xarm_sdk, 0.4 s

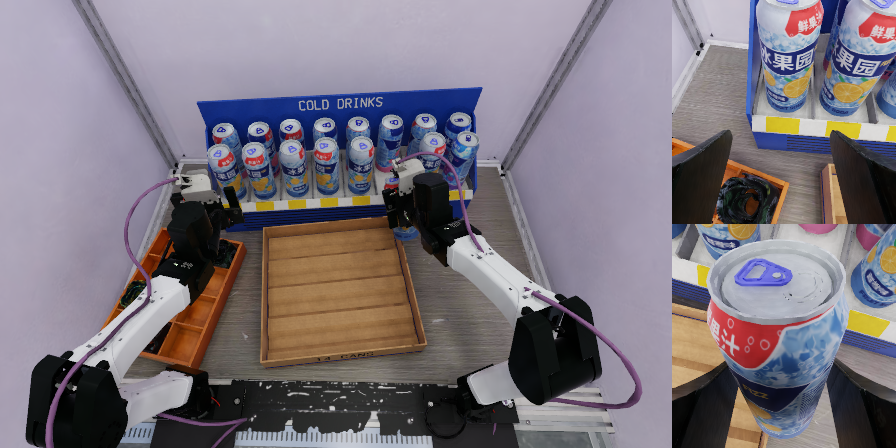R 427 -167 196, 84 23 -48, 33 -94 13, 65. L 401 280 249, 98 16 -14, 16 -99 1, 79. Camera -95 -21 892, 56 2 -83, 1 -100 -2
right.set_servo_cartesian([426.6, -167.3, 196.3, 165.5, -60.1, 32.1])
right.set_gripper_position(607)
left.set_servo_cartesian([401.4, 279.6, 248.5, 174.4, -81.7, 14.8])
left.set_gripper_position(742)

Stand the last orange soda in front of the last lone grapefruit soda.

right.set_servo_cartesian([453.9, -189.8, 245.5, 171.0, -72.0, 19.9])
right.set_gripper_position(221)
left.set_servo_cartesian([397.5, 281.1, 237.1, 182.0, -79.2, 7.3])
left.set_gripper_position(750)
